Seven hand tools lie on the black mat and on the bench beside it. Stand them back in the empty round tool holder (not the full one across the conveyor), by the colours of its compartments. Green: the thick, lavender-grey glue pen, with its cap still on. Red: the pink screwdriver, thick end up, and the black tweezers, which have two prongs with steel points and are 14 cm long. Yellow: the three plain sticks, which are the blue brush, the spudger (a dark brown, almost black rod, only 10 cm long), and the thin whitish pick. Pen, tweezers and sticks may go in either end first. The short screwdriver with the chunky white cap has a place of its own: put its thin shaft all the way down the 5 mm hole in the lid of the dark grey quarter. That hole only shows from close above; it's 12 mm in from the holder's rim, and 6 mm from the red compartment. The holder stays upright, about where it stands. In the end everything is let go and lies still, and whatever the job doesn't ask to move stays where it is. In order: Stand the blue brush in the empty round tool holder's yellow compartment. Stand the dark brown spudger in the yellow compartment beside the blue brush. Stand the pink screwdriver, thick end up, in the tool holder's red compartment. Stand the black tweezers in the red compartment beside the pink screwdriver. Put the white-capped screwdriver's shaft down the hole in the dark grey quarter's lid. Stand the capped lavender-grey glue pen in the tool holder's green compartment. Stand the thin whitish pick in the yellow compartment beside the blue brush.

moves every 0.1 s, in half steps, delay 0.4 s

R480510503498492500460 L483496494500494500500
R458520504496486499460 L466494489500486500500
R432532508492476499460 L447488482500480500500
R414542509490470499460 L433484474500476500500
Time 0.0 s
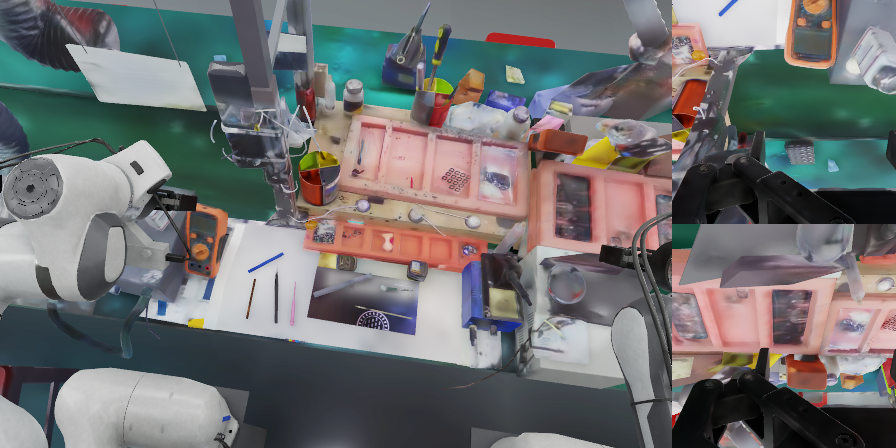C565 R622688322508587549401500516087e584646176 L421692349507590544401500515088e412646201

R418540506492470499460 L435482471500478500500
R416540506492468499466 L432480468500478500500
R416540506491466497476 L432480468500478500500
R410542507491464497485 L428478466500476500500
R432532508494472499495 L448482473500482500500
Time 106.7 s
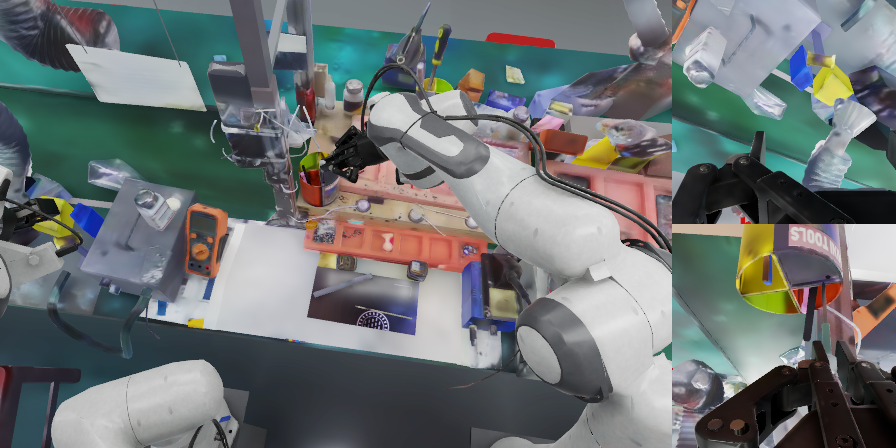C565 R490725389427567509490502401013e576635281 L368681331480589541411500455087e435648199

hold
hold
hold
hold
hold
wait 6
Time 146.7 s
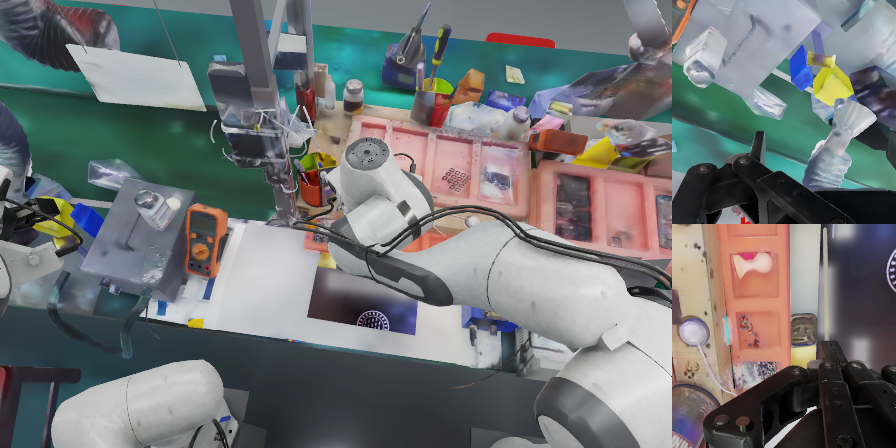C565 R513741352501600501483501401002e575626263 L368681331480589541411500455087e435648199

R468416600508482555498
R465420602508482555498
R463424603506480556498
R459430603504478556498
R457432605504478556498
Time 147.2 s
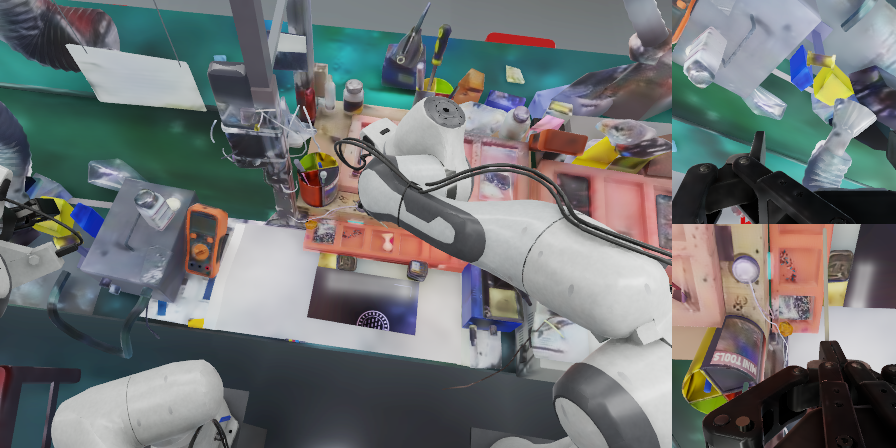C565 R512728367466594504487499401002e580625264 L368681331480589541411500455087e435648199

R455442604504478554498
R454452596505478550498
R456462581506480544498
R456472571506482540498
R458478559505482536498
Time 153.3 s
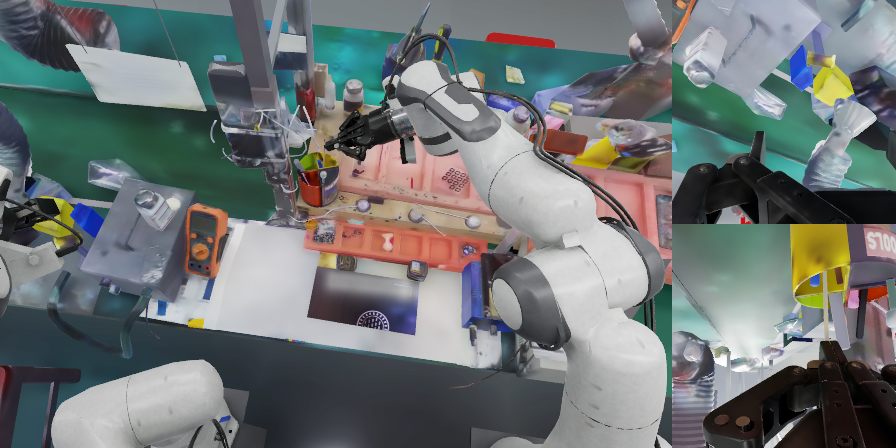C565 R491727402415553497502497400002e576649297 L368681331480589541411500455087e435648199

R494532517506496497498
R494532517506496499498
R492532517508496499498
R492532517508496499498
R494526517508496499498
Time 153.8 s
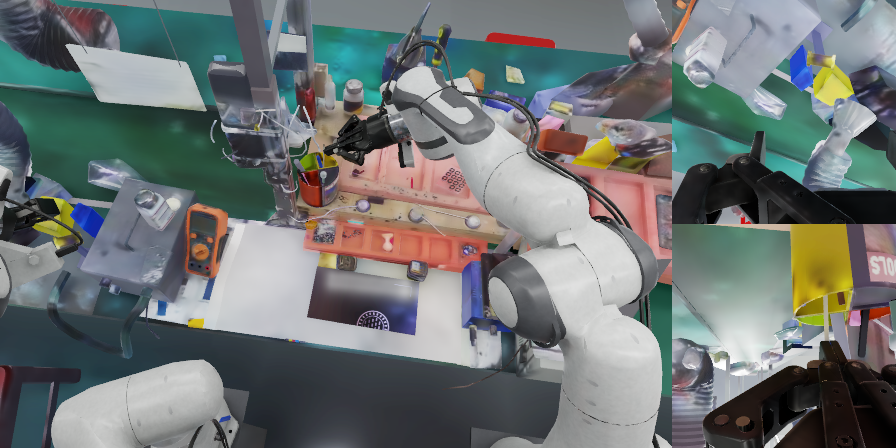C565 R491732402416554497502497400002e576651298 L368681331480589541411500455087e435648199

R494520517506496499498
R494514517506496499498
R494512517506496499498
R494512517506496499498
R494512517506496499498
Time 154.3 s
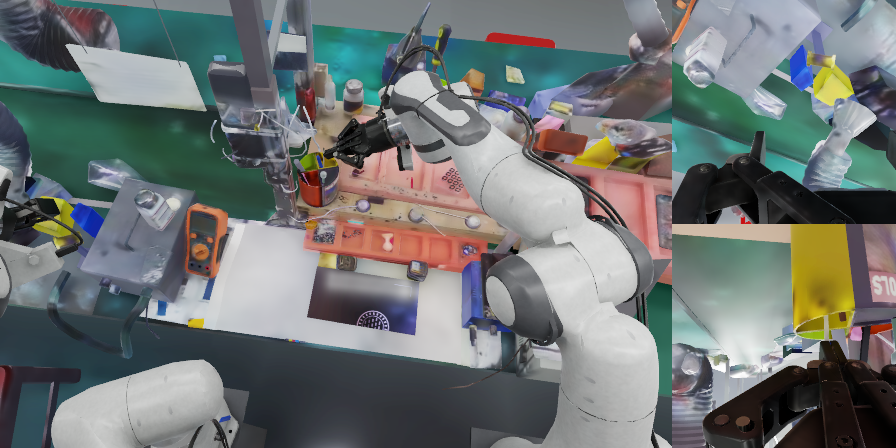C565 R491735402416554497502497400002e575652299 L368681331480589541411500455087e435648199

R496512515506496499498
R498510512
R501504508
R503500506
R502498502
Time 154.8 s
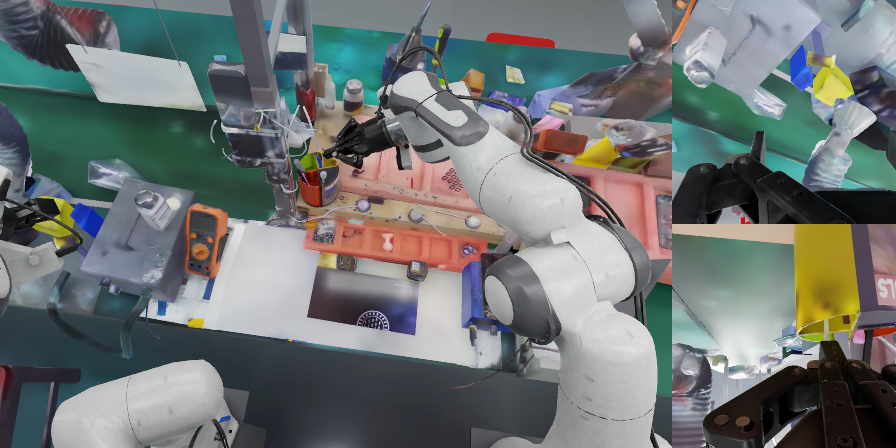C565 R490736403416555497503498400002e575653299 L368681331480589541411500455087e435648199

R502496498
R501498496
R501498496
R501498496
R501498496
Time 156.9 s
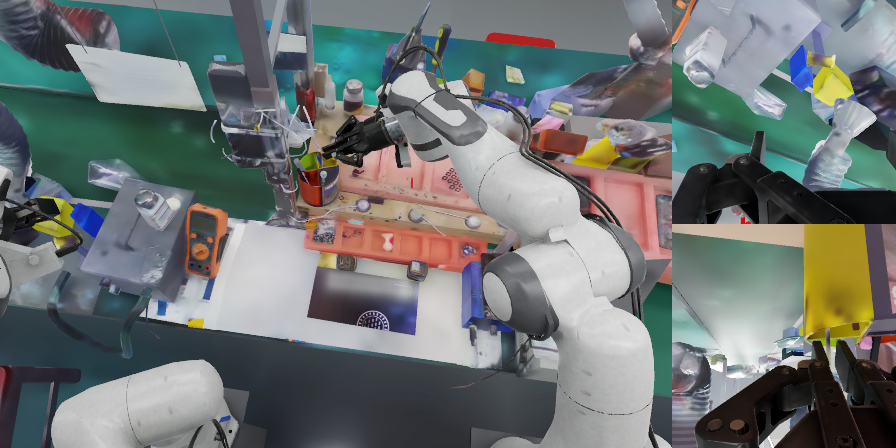C565 R490737405416555497504500400015e575655301 L368681331480589541411500455087e435648199

R538434500499502482500
R544424499499502468500
R546420497498502460500
R538432496498502460500
R528444500499504464500
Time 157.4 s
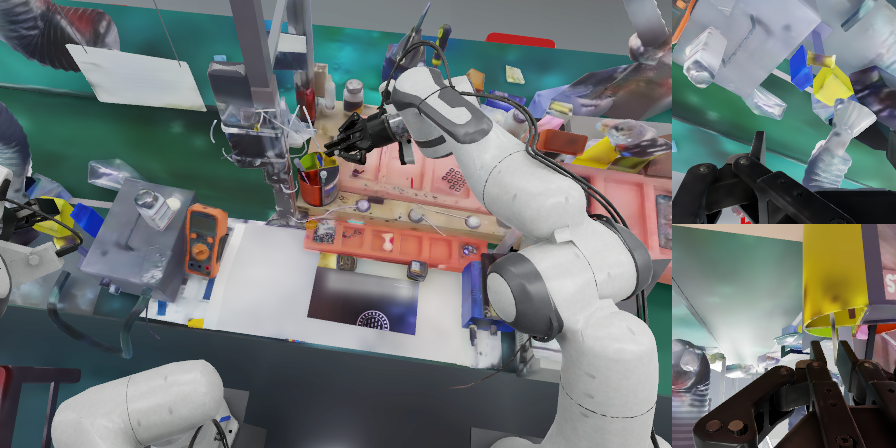C565 R492733405417556497505501400016e576653299 L368681331480589541411500455087e435648199

R513470504498504476500
R501490508498504484500
R495504509497502492500
R494510511497502494500
R492508511
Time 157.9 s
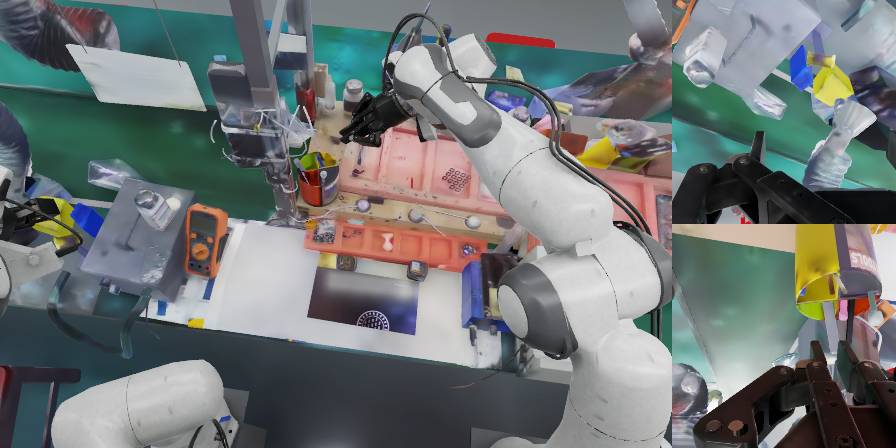C565 R501719404431572497505501400016e577645293 L368681331480589541411500455087e435648199

R492508513
R490506514
R490504512
R493504509
R497502507
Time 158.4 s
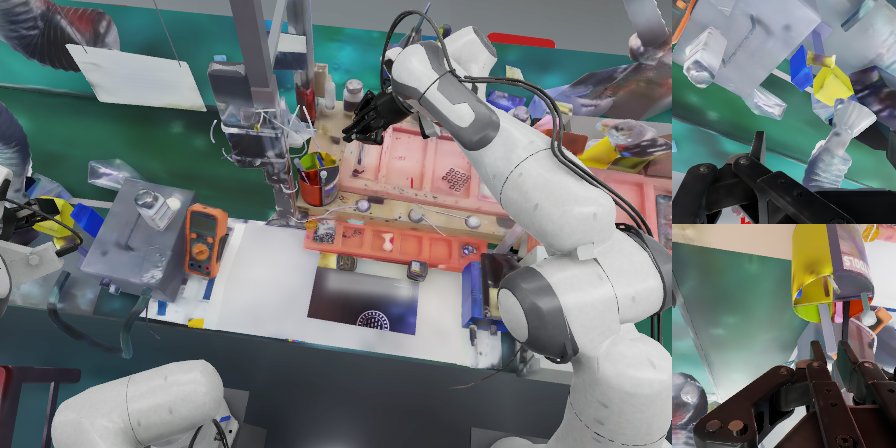C565 R502718403434575497505500400016e576644292 L368681331480589541411500455087e435648199

hold
hold
hold
hold
hold
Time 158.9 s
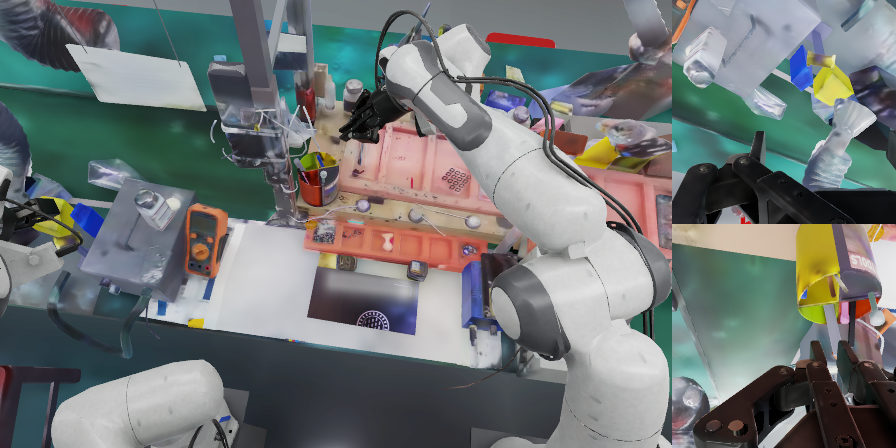C565 R501719405435576497504499400016e575646293 L368681331480589541411500455087e435648199

hold
hold
hold
hold
hold
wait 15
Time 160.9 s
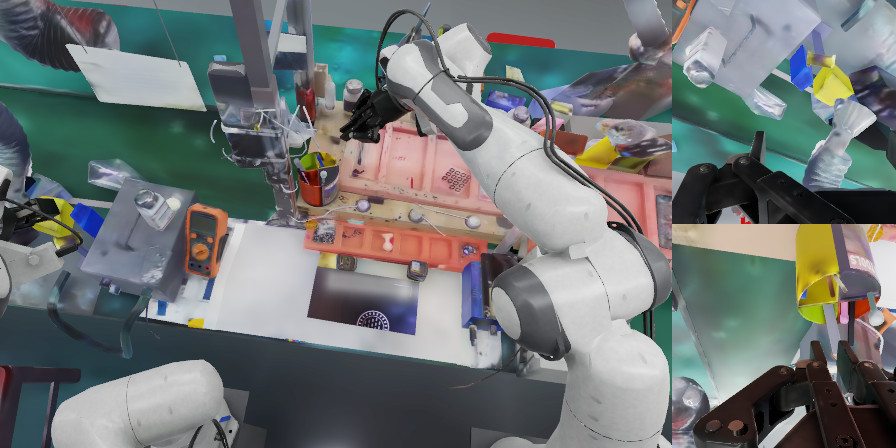C565 R501718405435576497504499400016e575646293 L368681331480589541411500455087e435648199

done
